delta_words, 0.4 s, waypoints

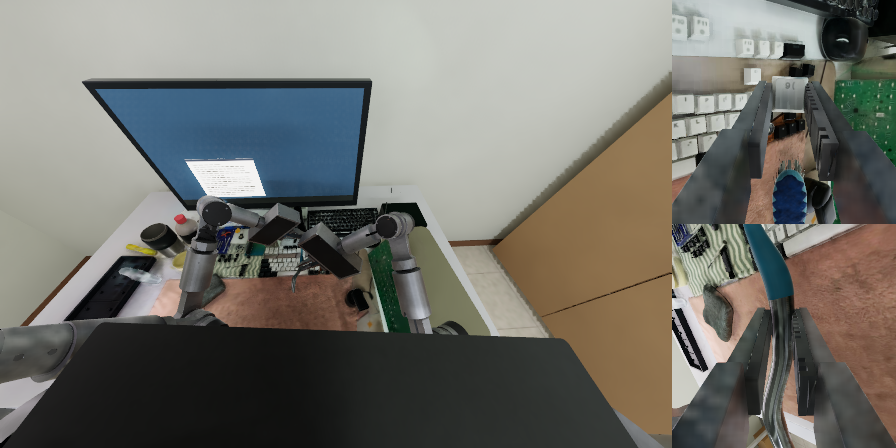R -98 517 278, -68 73 9, 69 67 -27, 10. L -99 537 406, 66 72 24, 73 -68 5, 16. Base. Head 0 50. Camera 666, 1 75 66, 100 -1 0

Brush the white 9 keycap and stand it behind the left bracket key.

R left 3 up 2 away 4 tipaway 0 close 10 L right 1 up 4 near 1 tipright 2 close 16
